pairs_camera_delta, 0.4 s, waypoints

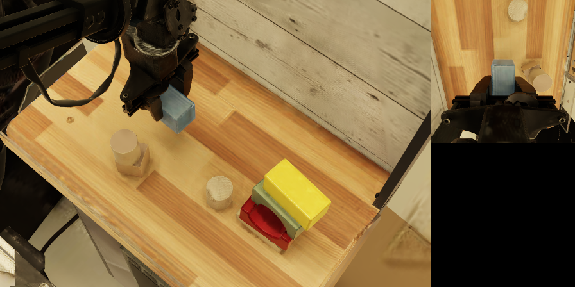R -53 -49 626, -1 48 88, -66 65 -36, 28. Camera 615, 0 -46 -89

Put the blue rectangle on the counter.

position x=+13 y=+7 z=+35 rotation rx=-0.2 ry=-0.2 rz=+0.2 grip=-11
